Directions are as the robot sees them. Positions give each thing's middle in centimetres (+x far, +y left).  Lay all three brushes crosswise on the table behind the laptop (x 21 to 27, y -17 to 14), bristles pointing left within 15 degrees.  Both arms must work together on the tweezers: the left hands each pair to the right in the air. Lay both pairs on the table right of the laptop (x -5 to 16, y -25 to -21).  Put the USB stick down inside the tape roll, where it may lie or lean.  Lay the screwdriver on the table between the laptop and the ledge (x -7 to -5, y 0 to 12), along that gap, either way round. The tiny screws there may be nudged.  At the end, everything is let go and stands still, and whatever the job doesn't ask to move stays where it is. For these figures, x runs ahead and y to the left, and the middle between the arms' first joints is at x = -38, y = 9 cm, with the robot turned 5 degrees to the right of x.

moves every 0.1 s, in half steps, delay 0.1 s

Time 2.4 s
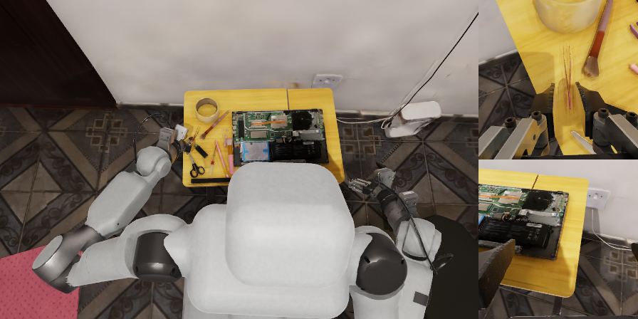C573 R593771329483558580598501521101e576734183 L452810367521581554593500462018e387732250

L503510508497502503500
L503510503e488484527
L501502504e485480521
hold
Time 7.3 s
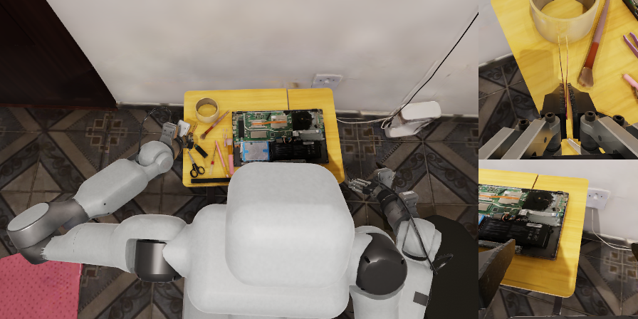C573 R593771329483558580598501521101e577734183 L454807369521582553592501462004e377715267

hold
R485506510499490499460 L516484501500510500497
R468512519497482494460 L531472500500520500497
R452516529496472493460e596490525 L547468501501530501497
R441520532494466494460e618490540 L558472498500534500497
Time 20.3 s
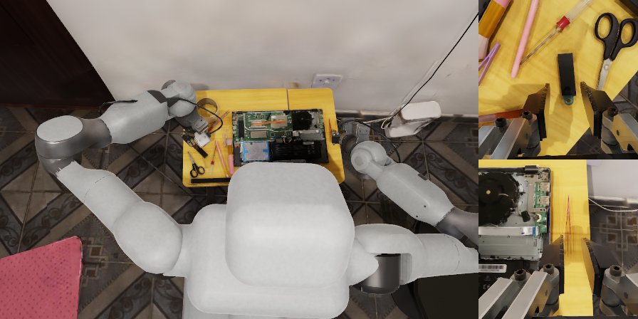C573 R587805371500582557600498503019e643716257 L461808358508599490423500436028e393695315

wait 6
L499520496500498500500
L496540493
L491550492
L493550496
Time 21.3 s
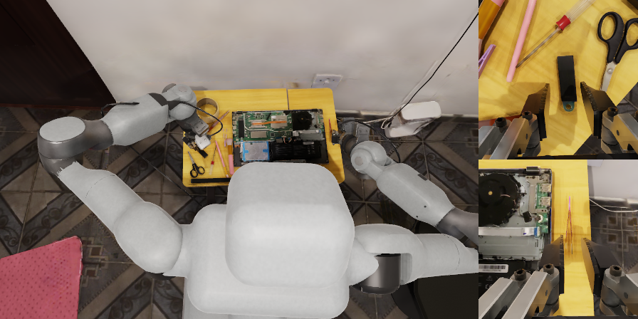C573 R587805371500582557600498503019e643716257 L461813357508599491424500435028e393696315

L496536499
L496524499
L499512501500498500471
L499504501500498500471e497510494
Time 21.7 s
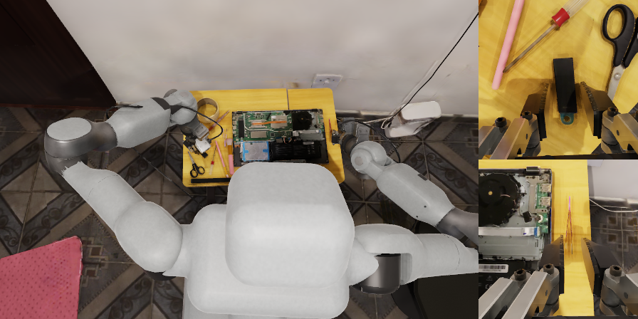C573 R587805371500582557600498503020e643716257 L460820356508599490424500435023e395699316

L499500501500498500483
L497500500500498500483
L496500501500500500483
L496492501
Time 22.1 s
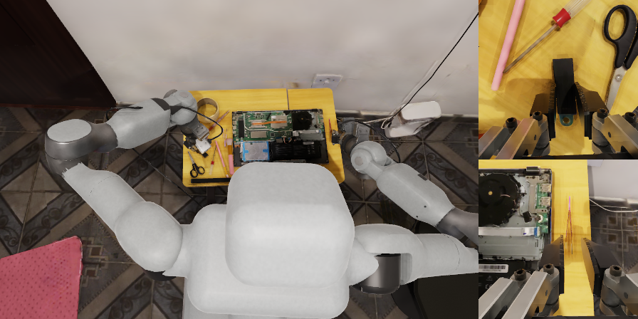C573 R587805371500582557600498503020e643716257 L461820356509599490424500435017e394700316

L496482501
L500460503
L504442504
L506438508
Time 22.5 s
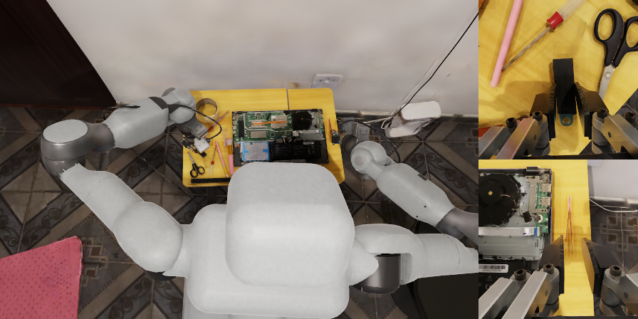C573 R587805371500582557600498503020e643716257 L460815356508599490424499435017e393699315

L506444506
L504466504
L504486504
L501496501
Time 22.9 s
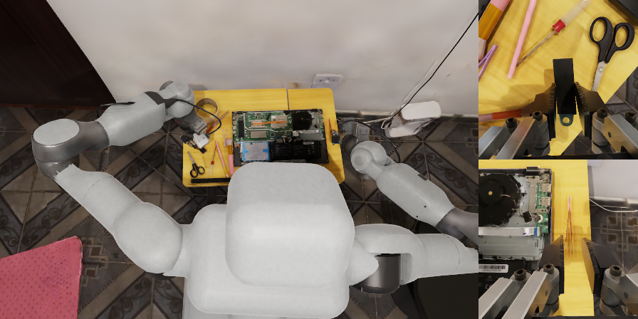C573 R587805371500582557600498503020e643716257 L460807356508599490424500435017e391695313

L500496503
L500496503
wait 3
L504492518500490500490
L507484535500480500490
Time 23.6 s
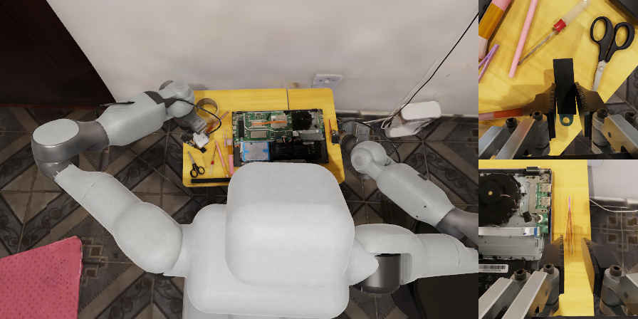C573 R587805371500582557600498503020e643716257 L460806357509599490425500434017e391695314

L509482559501472501490
L511484572501468501490
L506492548503480500490
L505498549503480500490
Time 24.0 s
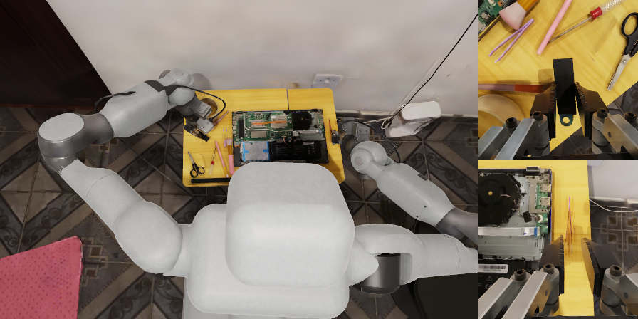C573 R587805371500582557600498503020e643716257 L463803367510599492439500421017e395695317

L508502561500472500490
L508502552500478500490
L506502551500476500490
L509504559500470500490
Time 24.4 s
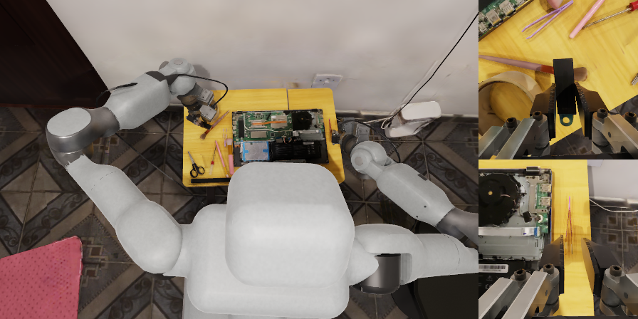C573 R587805371500582557600498503020e643716257 L465803377511599494453500412017e399696321

L508504552500478500490
L505506544500482500490
L505506541499480501490
L505506538500482500490
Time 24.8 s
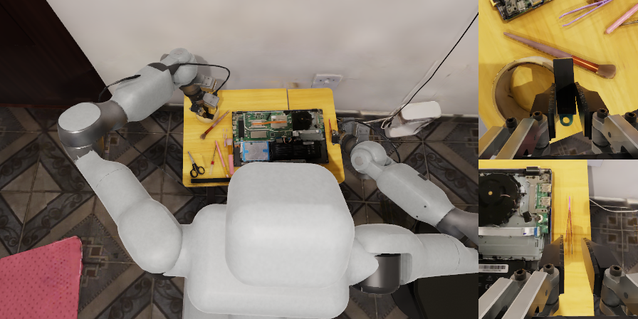C573 R587805371500582557600498503020e643716257 L466803387512599496468500405017e403698325

L503504531500486500490
L499506518500490500490
L503504514500492500490
L503506514499492501490
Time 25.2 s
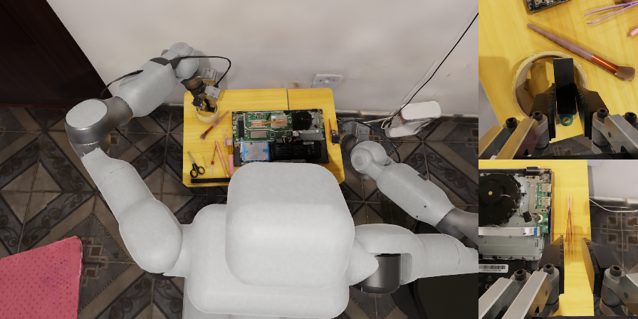C573 R587805371500582557600498503020e643716257 L467803393513599497476500403017e407699327

L504506516500492500490
L502506513500494500490
L499506513500494500490
L503504511500494500490
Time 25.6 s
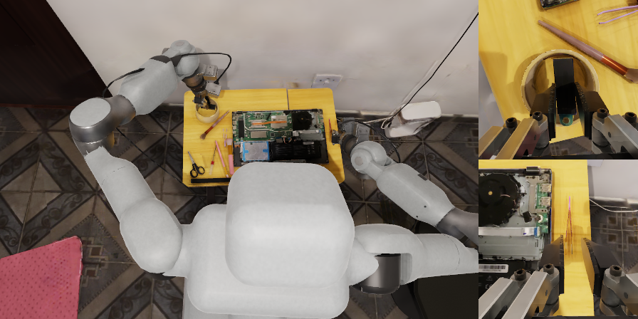C573 R587805371500582557600498503020e643716257 L468803395513599498481500402017e408700328

L502506510500494500490
L501506507
L500504503
hold
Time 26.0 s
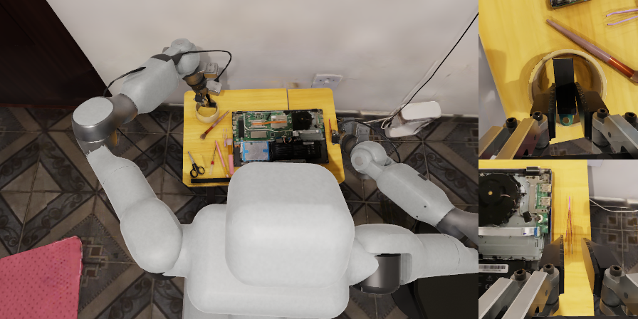C573 R587805371500582557600498503020e643716257 L468804397513599498484501401017e410701329

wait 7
L497514497
L493526496
L494540494
L494544497
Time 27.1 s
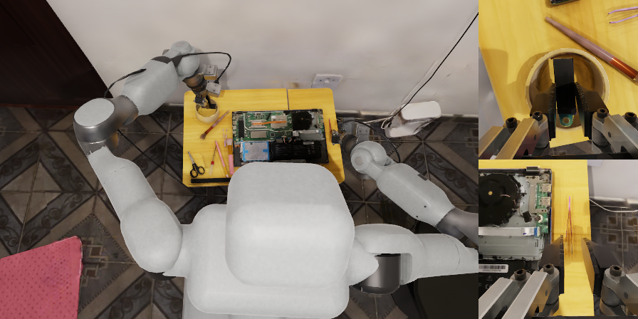C573 R587805371500582557600498503020e643716257 L468807397513599499484501401017e410702329

L496542496
L494534497
L496526499
L497522497
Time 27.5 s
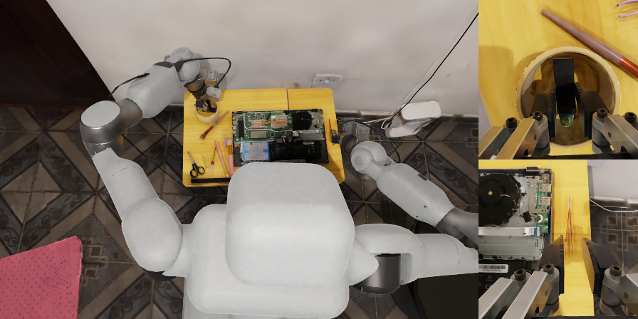C573 R587805371500582557600498503020e643716257 L468814397513599498484501401017e412706329

L497518497
L497516497
L497512500
L497512500
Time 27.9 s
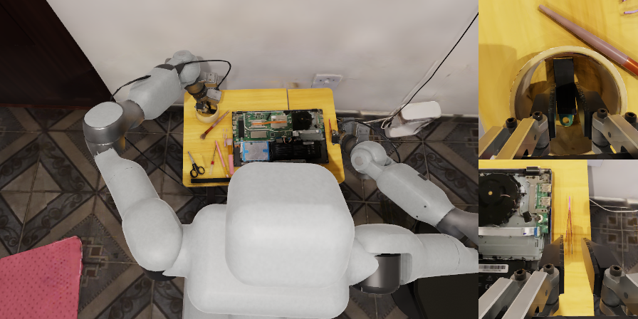C573 R587805371500582557600498503020e643716257 L468817397513599498484501401017e413707329

L497514500
L497514497
L497508497500500503514
L499502499500500503509
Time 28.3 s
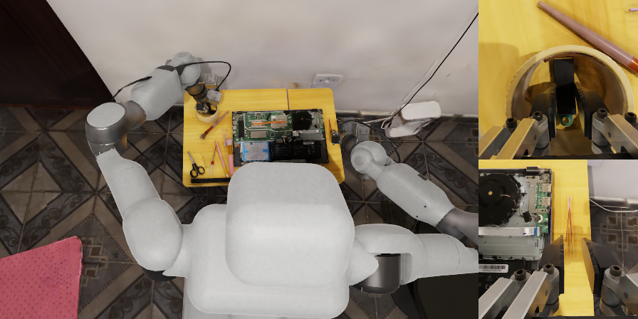C573 R587805371500582557600498503020e643716257 L467820397513599498484500401018e414708329

L500500500500500500506
hold
hold
hold
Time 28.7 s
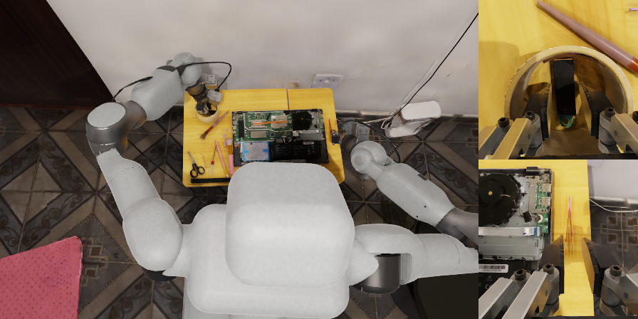C573 R587805371500582557600498503020e643716257 L467820397513599498485500401026e414708329

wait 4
L500490500
L500480500
L500458500
L501444499
L506440494501494499494
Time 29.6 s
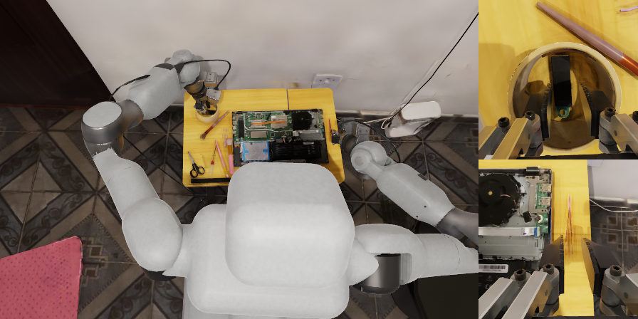C573 R587805371500582557600498503020e643716257 L467815396512599498485500401026e411706328

L508442486501488499494
L508458469500480497500
L510472459501472496500
L509488450501468496500
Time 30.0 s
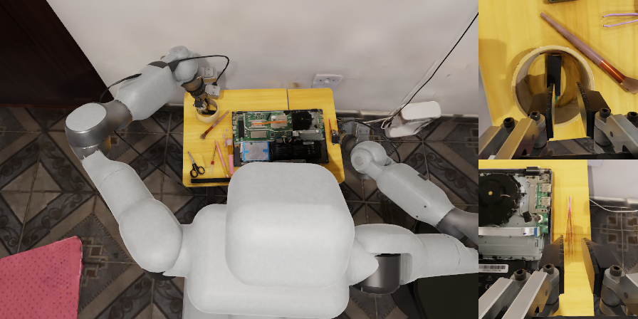C573 R587805371500582557600498503020e643716257 L467805393513599501498501400020e405701325

L512496442499466496500
L514500440499466496500
L507500442500468497500
L485500444501464501500e496374513
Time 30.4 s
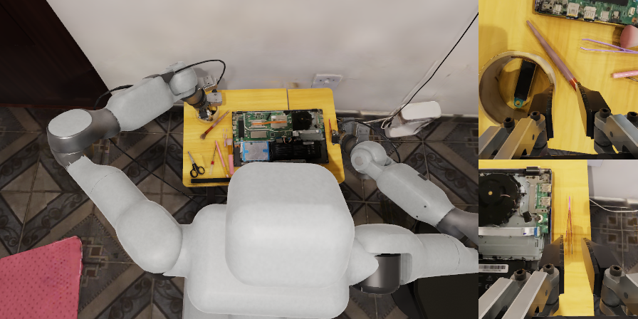C573 R587805371500582557600498503020e643716257 L471804383518598505524500403020e398695320

L480504438500462503500e493412499
L487504436500466503500
L501500439500468500500
L507500439500466497500e480494478
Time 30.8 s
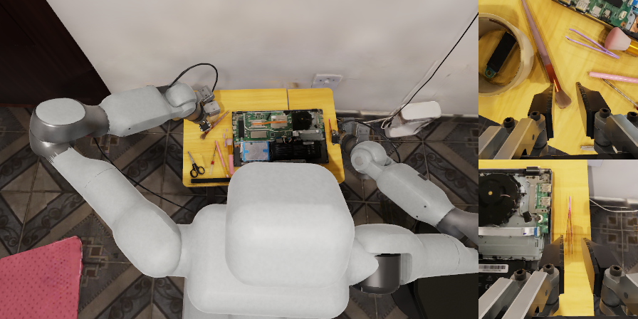C573 R587805371500582557600498503020e643716257 L469804373516598511551501414020e395680319

L508500441501466499500
L505500441501466499500
L512500439501466496500
L512500439501466496500e491498489
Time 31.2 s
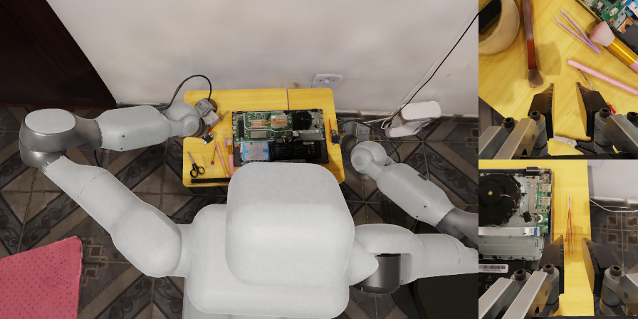C573 R587805371500582557600498503020e643716257 L470804362513598517573502431020e391681314

L514500438501466496500e496494496
L507502442501468499500
L509506445500470497500
L508506460500482497500
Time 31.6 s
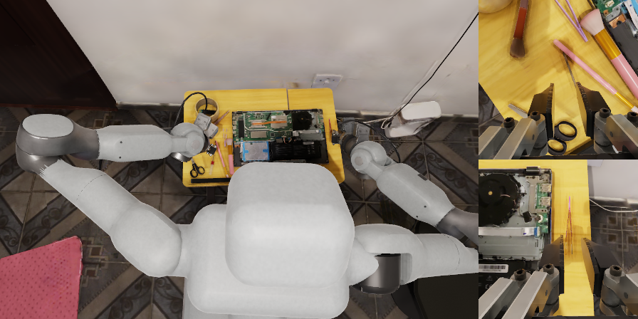C573 R587805371500582557600498503020e643716257 L471804352510597522588502453020e389682312

L508506469500486497500
L504508476501482499500
L505510472500484500500
L507510476499486499500
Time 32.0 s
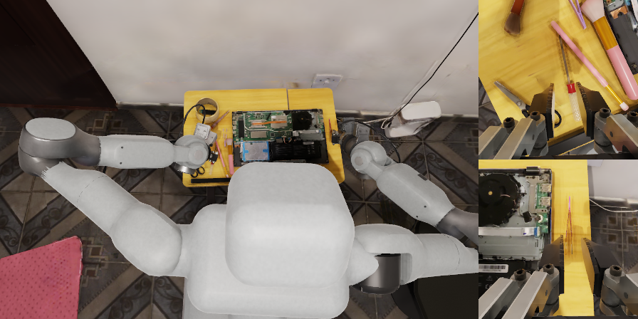C573 R587805371500582557600498503020e643716257 L471806347507597525594502466020e389685312

L508506486500494497500
L506504489501496499500
L503506489500492500500
L504508484499492499500
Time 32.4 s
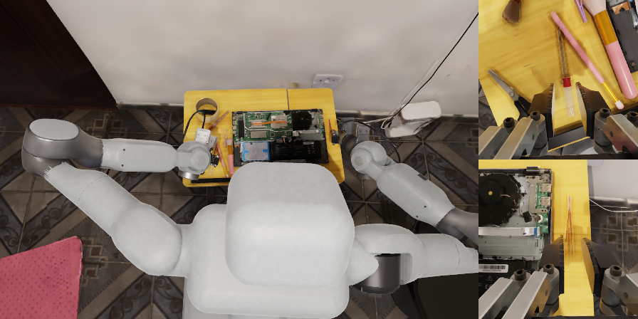C573 R587805371500582557600498503020e643716257 L472807344506596526596501473020e389688312

L507508487501492499500
L504508487500492500500
L507504490
L506500497
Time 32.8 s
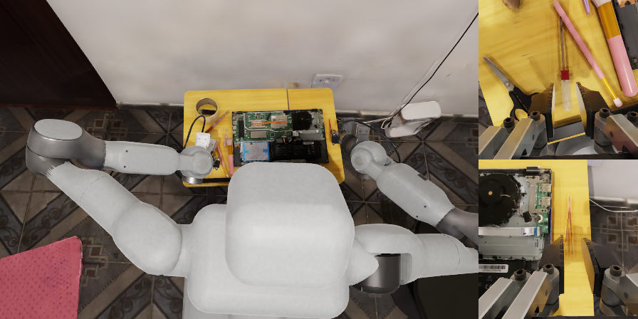C573 R587805371500582557600498503020e643716257 L472808342505596526598501478020e390690313

L504500499e497508494
Le497508494
hold
hold
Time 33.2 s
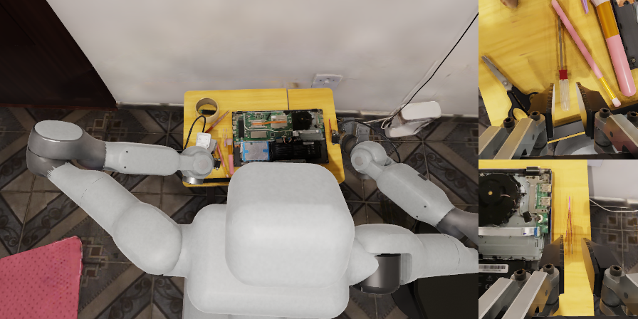C573 R587805371500582557600498503020e643716257 L472808342505596526598501479020e390691313

hold
L500520497
L499538496
L494552494
L493554496
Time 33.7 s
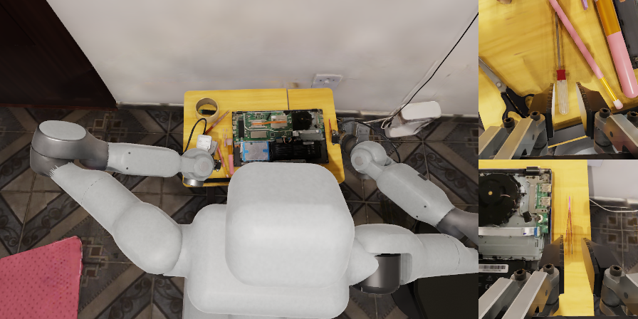C573 R587805371500582557600498503020e643716257 L473813342506596526598500478020e391693313

L494540497
L494526497e501522496
L497512500500500500480e497514492
L497506500500500500480
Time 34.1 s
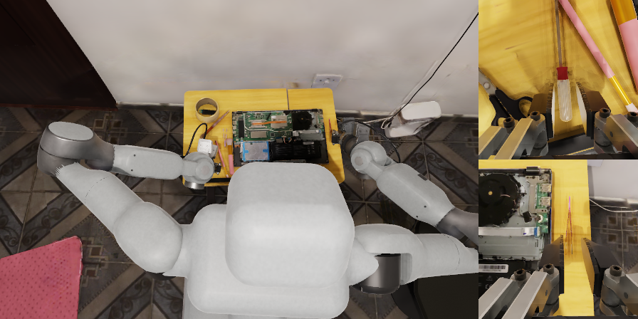C573 R587805371500582557600498503020e643716257 L472820341505596526598501478016e392697314

L499502501500500500489
L499502501500498500489
L499502501500498500489
L499492499
